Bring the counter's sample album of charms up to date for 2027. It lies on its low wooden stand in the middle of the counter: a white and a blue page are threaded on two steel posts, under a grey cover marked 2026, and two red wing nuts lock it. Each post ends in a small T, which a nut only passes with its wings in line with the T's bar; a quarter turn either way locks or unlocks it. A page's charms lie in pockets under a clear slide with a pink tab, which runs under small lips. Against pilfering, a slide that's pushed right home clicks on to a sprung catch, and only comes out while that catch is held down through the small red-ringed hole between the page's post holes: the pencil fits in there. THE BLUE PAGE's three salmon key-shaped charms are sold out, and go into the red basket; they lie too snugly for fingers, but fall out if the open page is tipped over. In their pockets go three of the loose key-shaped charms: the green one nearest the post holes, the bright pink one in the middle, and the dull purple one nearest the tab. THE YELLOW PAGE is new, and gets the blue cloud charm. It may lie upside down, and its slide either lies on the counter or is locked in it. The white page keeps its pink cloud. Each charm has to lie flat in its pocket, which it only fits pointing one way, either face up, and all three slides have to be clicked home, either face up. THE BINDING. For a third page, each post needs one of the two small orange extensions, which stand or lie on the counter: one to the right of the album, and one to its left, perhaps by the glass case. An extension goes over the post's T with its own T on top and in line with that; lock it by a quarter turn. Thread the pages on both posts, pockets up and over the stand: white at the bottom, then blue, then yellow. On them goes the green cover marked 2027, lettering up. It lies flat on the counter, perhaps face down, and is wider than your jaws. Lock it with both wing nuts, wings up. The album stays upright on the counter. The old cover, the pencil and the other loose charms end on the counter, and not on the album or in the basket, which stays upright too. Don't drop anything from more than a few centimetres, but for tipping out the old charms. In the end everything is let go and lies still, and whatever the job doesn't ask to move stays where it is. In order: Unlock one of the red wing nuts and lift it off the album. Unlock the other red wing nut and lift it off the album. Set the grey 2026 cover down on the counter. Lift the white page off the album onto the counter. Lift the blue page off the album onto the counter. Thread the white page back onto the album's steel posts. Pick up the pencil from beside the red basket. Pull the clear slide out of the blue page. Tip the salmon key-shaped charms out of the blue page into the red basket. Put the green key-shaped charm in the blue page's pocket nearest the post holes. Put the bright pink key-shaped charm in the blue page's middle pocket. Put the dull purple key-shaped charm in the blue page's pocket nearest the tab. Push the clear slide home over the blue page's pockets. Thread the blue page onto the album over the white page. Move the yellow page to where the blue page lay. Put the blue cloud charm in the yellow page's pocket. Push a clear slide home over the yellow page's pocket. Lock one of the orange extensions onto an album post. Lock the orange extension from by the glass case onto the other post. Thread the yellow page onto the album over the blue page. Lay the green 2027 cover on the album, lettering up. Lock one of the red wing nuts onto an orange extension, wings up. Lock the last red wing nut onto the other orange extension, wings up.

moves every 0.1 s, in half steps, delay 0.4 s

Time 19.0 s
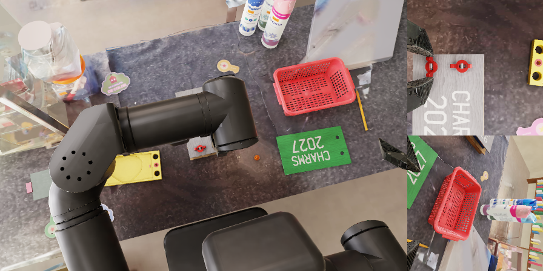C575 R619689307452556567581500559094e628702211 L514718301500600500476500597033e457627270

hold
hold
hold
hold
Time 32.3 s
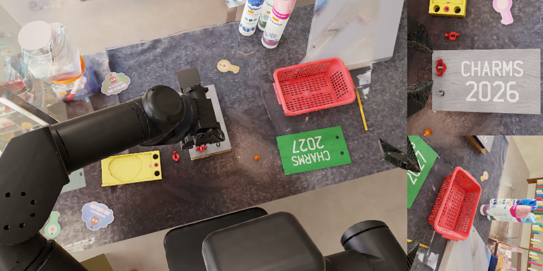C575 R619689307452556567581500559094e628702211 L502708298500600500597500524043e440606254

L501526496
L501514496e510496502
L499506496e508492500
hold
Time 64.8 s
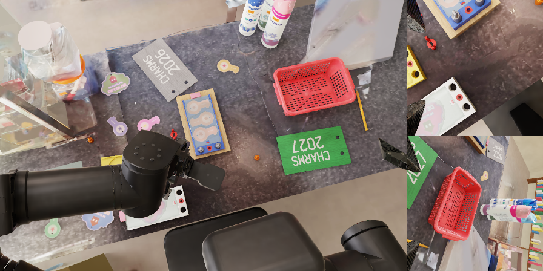C575 R619689307452556567581500559094e628702211 L487715282501600500457501410094e423614245

L550524592500562498500
L537522569500544500500
L527518548498528500500
L515510524499512498500
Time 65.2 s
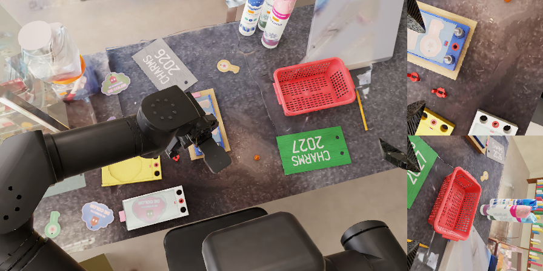C575 R619689307452556567581500559094e628702211 L498716303499600500415500447094e434616256

L506504508e499518506
Le494510501
L504500501
hold
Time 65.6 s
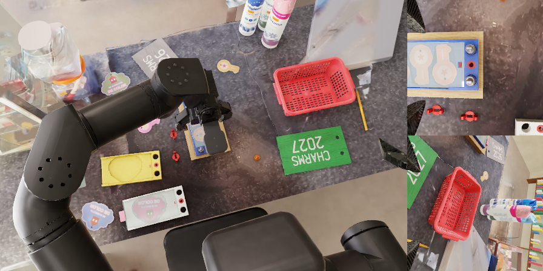C575 R619689307452556567581500559094e628702211 L504720315499600500403499475094e444624265

hold
hold
hold
hold
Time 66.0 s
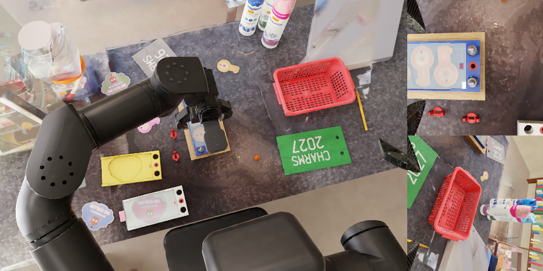C575 R619689307452556567581500559094e628702211 L505720316500600500403500475094e444626266

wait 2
L502520499
L502542499
L499548496
L497540495
L496532499e495530505
L496528499e493534504
L500516498
L500506498
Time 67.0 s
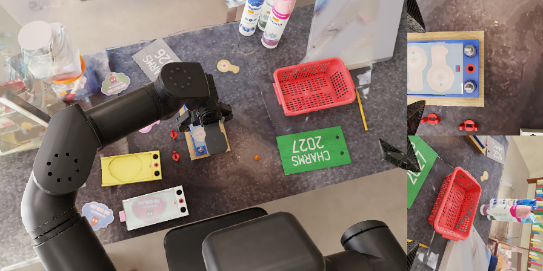C575 R619689307452556567581500559094e628702211 L505727316501600500403501475094e445629267

hold
hold
hold
L498500501501500502476
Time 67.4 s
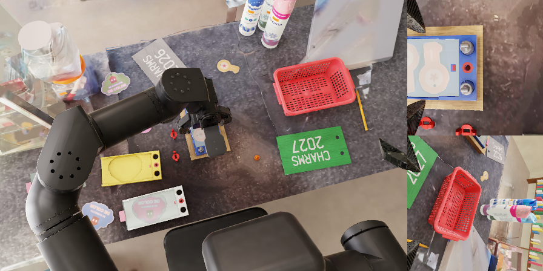C575 R619689307452556567581500559094e628702211 L505732315501600500403500475094e444634267

L498500500501500502476
L500500498500500500479
L500500498500502500483
L500500498500502500483
L500500498500500500483
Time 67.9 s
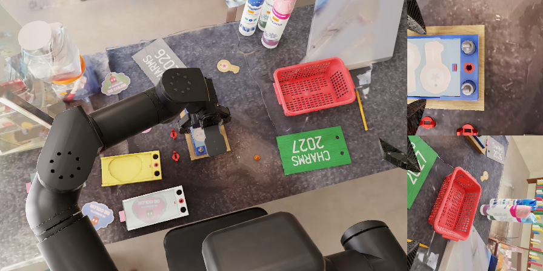C575 R619689307452556567581500559094e628702211 L505732316500600500403500474090e444634267

hold
hold
hold
hold
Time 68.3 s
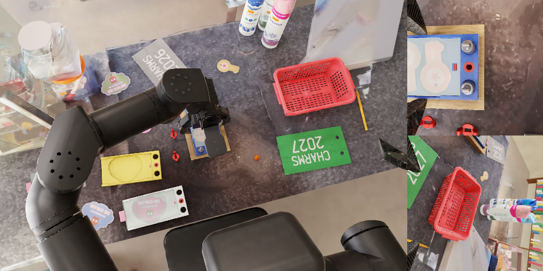C575 R619689307452556567581500559094e628702211 L505732316500600500403500475088e444634267

L502490499
L502480499
L502474499
L502472499
L502474500e491502496
L502474500e491506496
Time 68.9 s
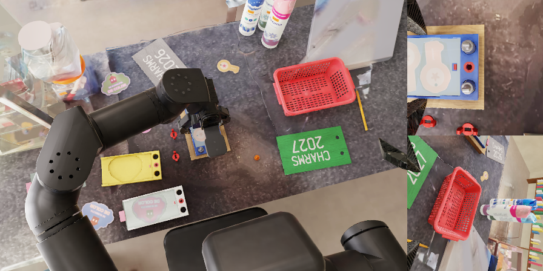C575 R619689307452556567581500559094e628702211 L505731316499600500403499474088e444633267

L504464499
L502452499
L507446489500486498490
L510446476500472498490
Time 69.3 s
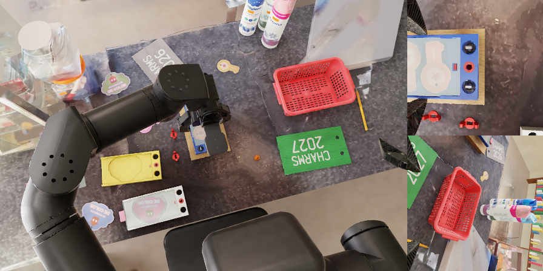C575 R619689307452556567581500559094e628702211 L505726315499600500403499474088e443631266

L518458451502452500490
L524468434502436500490
L530480421500432500490
L529484423501432502490
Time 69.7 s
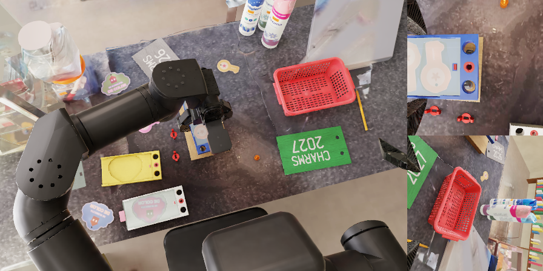C575 R619689307452556567581500559094e628702211 L506717313500600499406500467088e441628264

L529490423501432502490
L531494421502432500490e540532530
L533502422502432500490e553578546
L539508417500430498490
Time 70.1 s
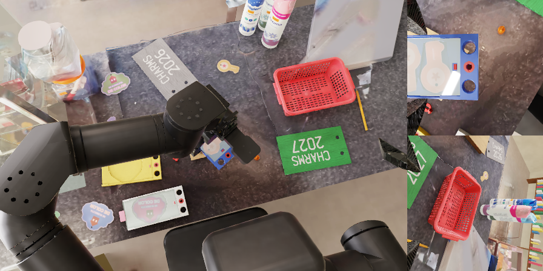C575 R619689307452556567581500559094e628702211 L510712300500600499433500426088e439622262

L540530413499428498490e579492523
L531544415500416502490e574428499
L523564413499418504490e568432498
L520580425501418506490e561454502
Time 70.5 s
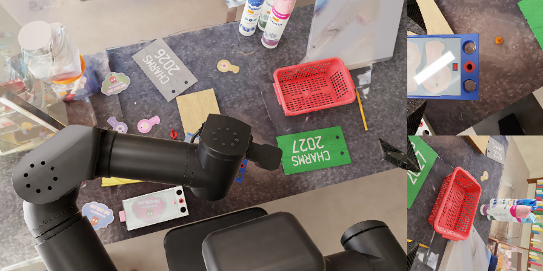C575 R619689307452556567581500559094e628702211 L515712286499600500474500403088e447626267

L510588451504426509490e548488507
L497594479505440512490e536522515
L486578497503464511490e517538514
L488550497499492504490
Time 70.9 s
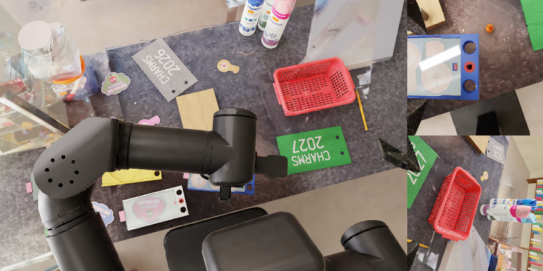C575 R619689307452556567581500559094e628702211 L521720275503600497496497400088e454625269

L500528500
L500526498
L500516500e497526505
L500506500e497520503
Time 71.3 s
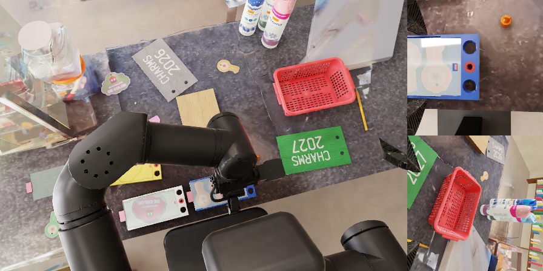C575 R619689307452556567581500559094e628702211 L521735270499600500525500403088e460628271

L504500501
L504498501
hold
L503500503
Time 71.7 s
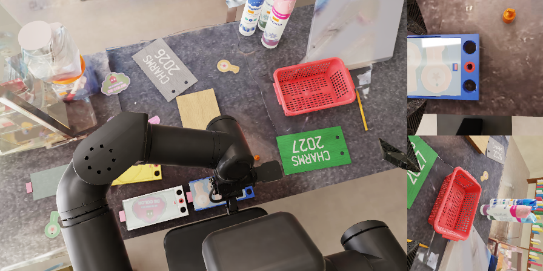C575 R619689307452556567581500559094e628702211 L520739270499600500524500403088e459632272

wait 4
L501498502500498500514
L502498500500500500507
L500500500500500500506
hold
hold
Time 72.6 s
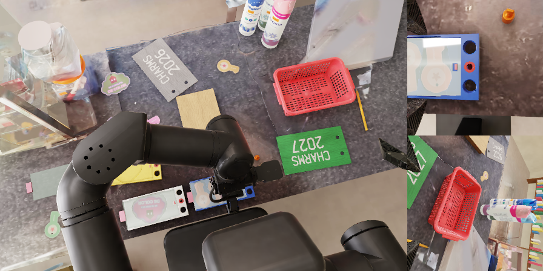C575 R619689307452556567581500559094e628702211 L521739270500600500525500403088e459633272

hold
hold
hold
hold
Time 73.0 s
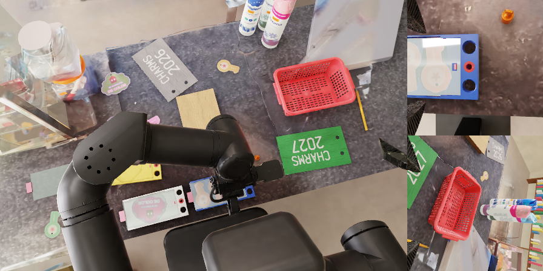C575 R619689307452556567581500559094e628702211 L521739270500600500525500403094e459632272

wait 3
R504508507506490485460 L500478500
R506516516511480472460 L500454500
R511528523514472458460 L488450499
R516534529517466448460e517470455 L475462494
R516538529517462447460e532458454 L445478482
R517540523514460444470 L419488476e416502471
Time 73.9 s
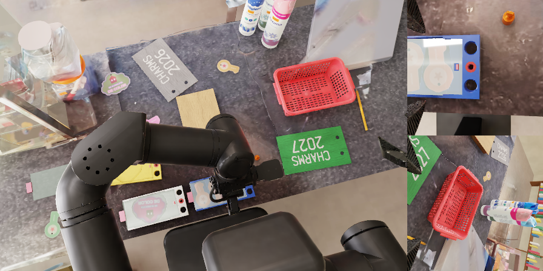C575 R619689309453558566577491563082e628702210 L521736270499600499525499403094e458631271

R517540525511460445483 L398492471
R516538529511458447494 L389494465
R515536530511454447500 L388494462
R515536530510454449500 L390494463e393494414
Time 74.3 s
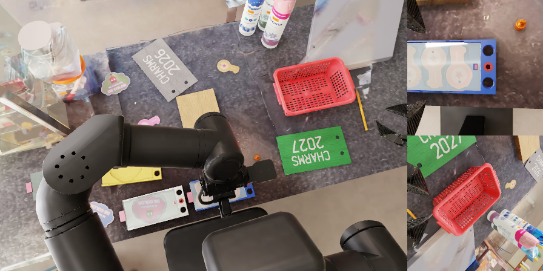C575 R622694315459565564548456576029e631697205 L512730268500600500525500403094e449627267

R517534531508452449500 L403494466e410488412
R517534531506452448500 L410492472
R517532533506450450500 L435494478
R515532530505448452500 L460496486
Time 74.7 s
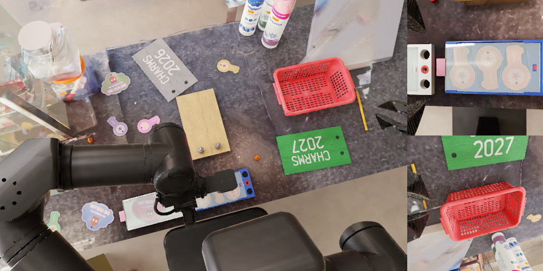C575 R625701322467574559500437578019e638690206 L489729262500600500525500403094e428629256

R512520519501470471500e522474538 L483498494e484484471
R512518519501470471500 L497498497e499472487
R506512516503476480500e510488533 L496498499e501482494
R502500509499494494500e499506520 Le499494496
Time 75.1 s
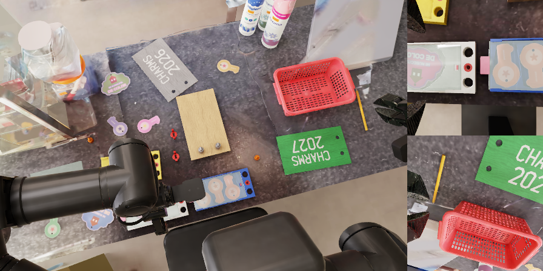C575 R628708328476581554450442564019e647682215 L473728257499600500525500403094e414629242

R506512516501478480500
R510524527501452461500
R509512521500468473500e513472548 Le501488496
R509512523500468473500 Le503482495
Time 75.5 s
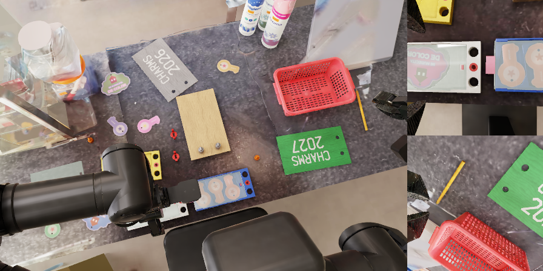C575 R630711331481584550430452553019e651676223 L472728257500600500525500403094e412627239

R513526530499452463500
R516522537496444458500
R514516534497450462500
R511514530497458468500 Le503480495
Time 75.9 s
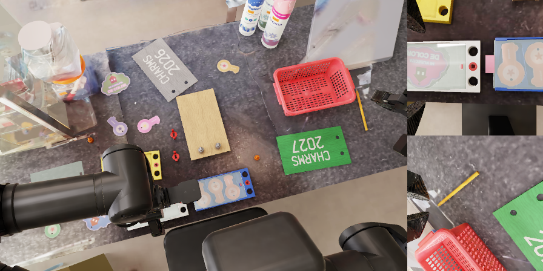C575 R632715335486587547411468533019e653672232 L472728257500600500525500403094e413626239

R504520517498476481500 Le505476495
R500524508500490492500e504478501 L496498501
R498520501e505484495
R504510493
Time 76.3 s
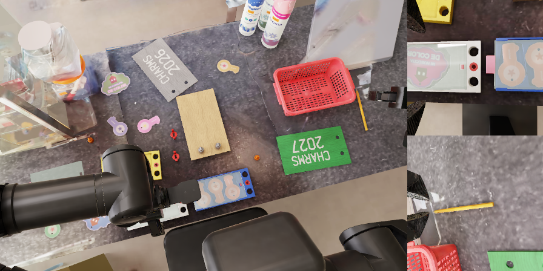C575 R635721341494591541400494499019e654662244 L472728256500600500525500403094e413624239

hold
hold
hold
hold
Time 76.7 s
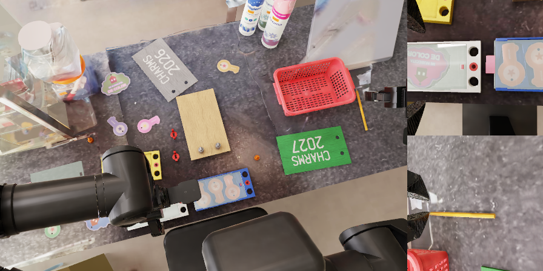C575 R635725342496591540400500491019e655658246 L472728257500600500525500403094e414622239

L502522500
L501544502500500498500
L500546498
L501538496
L500530498
L500528498e506506510
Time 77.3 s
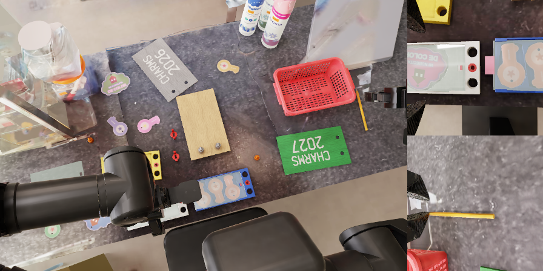C575 R635725342496591540400500491019e655658246 L472730257500600501524501403094e414623239

L500516500e505498505
L496504501
L499500504
hold
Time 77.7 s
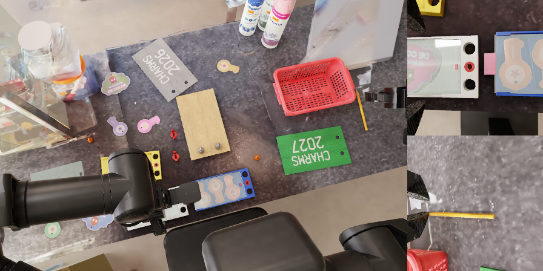C575 R635725342496591540400500491019e655658246 L472738257501600500525500403094e414627241

hold
L500500502500500500476
L500500502500500500476
L500500502500500500479
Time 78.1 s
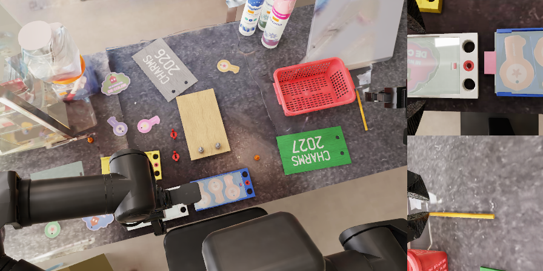C575 R635725342496591540400500491018e655658246 L472739257501600500525500403094e415627242

L500500502500500500483
L500500502500498500483
L500500500500498500483
hold
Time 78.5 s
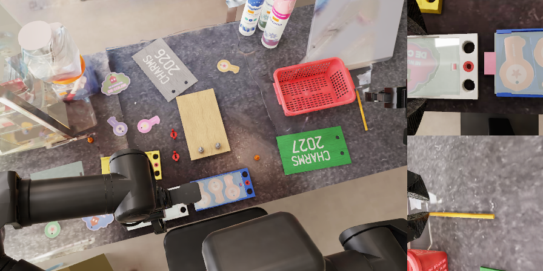C575 R635725342496591540400500491018e655658246 L472739257501600500524500403088e415627242

hold
hold
hold
L500474502
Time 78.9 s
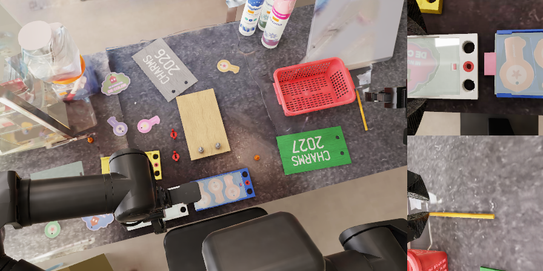C575 R635725342496591540400500491018e655658246 L472739257500600500525500403088e415627242

L500448502
L503424513504506501490
L505412520504510501490
L518414552504530499490
L531424577504546499490e523452499
L545448593504560499490e533458516
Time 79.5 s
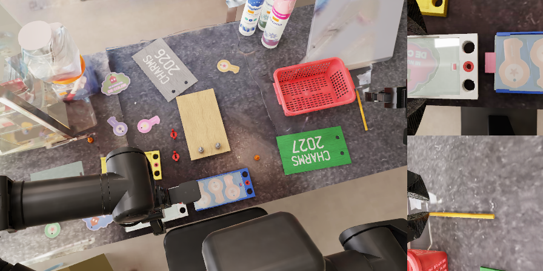C575 R635725342496591540400500491018e655658246 L472732256501600498525498403088e415623240

L547470602504568501490
L545488603500572502490
L542496607499570504490
L539502604499566504490
